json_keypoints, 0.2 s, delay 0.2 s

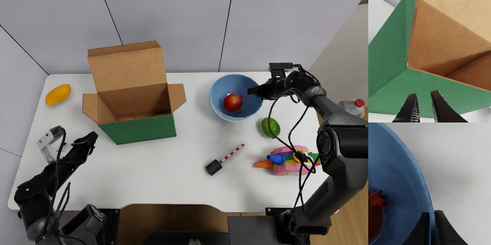R 450 -269 109, 39 20 -90, 9 -98 -18, 5. L 237 296 237, 84 -26 -48, 16 -73 66, 13. Camera 1 -3 862, 41 3 -91, 0 -100 -4
{"right": {"points": [403.2, -292.7, 216.3, 449.0, -256.4, 110.8, 451.3, -281.2, 106.3]}, "left": {"points": [136.2, 327.3, 295.1, 239.1, 284.3, 248.0, 234.0, 308.1, 226.3]}}

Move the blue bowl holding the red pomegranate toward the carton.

{"right": {"points": [404.8, -256.0, 218.5, 451.6, -217.8, 114.3, 455.0, -237.2, 110.7]}, "left": {"points": [136.3, 327.1, 295.2, 239.2, 284.5, 247.8, 234.2, 307.7, 226.8]}}
